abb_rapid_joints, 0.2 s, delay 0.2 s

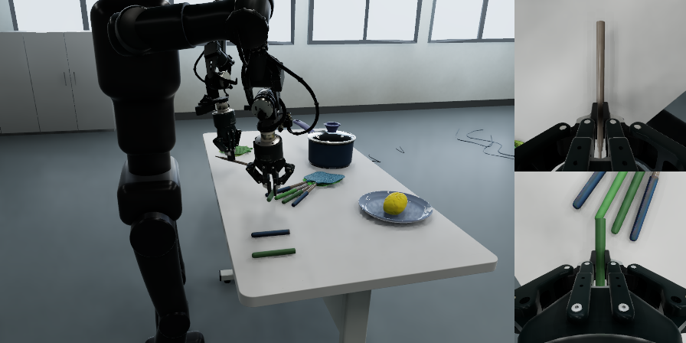R joints 91 -26 -43 95 -86 18 -2, 322 -167 54, 15 21 -97, 90 -44 4, 13. L joints -87 18 36 -108 -128 16 -39, 253 166 48, 15 -5 -99, -72 -69 -7, 8. Camera 69 -1220 509, 18 92 -35, 98 -19 0
T_ROB_R: MoveAbsJ [91.0,-25.8,-43.1,95.3,-86.5,17.5,-2.0], vmax, fine, tool0;
T_ROB_R: g_MoveTo 13.1;
T_ROB_L: MoveAbsJ [-86.5,17.7,36.2,-108.4,-128.1,16.3,-38.9], vmax, fine, tool0;
T_ROB_L: g_MoveTo 8.5;

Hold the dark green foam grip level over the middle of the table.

T_ROB_R: MoveAbsJ [92.9,-14.1,-42.2,84.9,-96.2,16.9,10.1], vmax, fine, tool0;
T_ROB_R: g_MoveTo 0.0;
T_ROB_L: MoveAbsJ [-89.4,11.9,37.4,-105.9,-131.3,14.2,-37.2], vmax, fine, tool0;
T_ROB_L: g_MoveTo 0.0;
